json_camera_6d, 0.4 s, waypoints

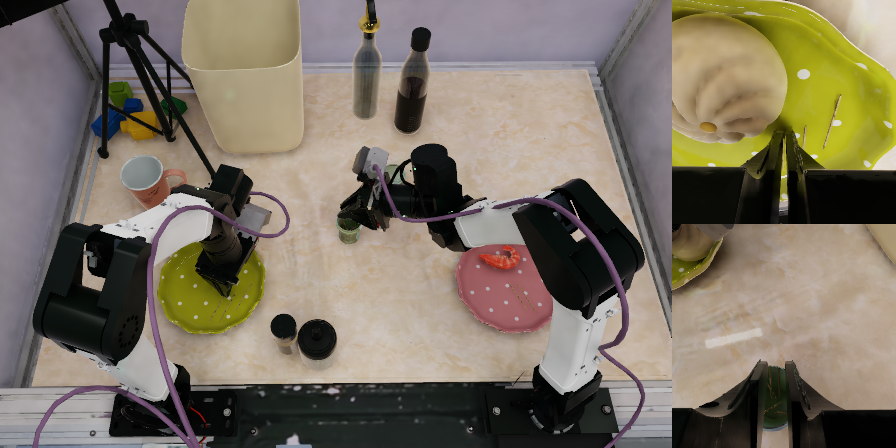R 15 -27 998, -93 -6 37, 25 -85 47, 12. L -198 115 1001, 4 44 90, 91 35 -22, 1. Camera 953, -1 -48 -88
{"right": {"position": [0.015, -0.027, 0.998], "rotation": [-0.281, -0.531, -0.799, 0.247, -0.845, 0.474], "gripper": 0.012}, "left": {"position": [-0.198, 0.115, 1.001], "rotation": [0.412, -0.825, 0.388, 0.910, 0.351, -0.219], "gripper": 0.001}}

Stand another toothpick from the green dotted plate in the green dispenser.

{"right": {"position": [0.050, -0.019, 0.983], "rotation": [-0.416, -0.585, -0.696, 0.352, -0.809, 0.470], "gripper": 0.010}, "left": {"position": [-0.196, 0.099, 0.957], "rotation": [0.411, -0.820, 0.398, 0.911, 0.359, -0.202], "gripper": 0.000}}
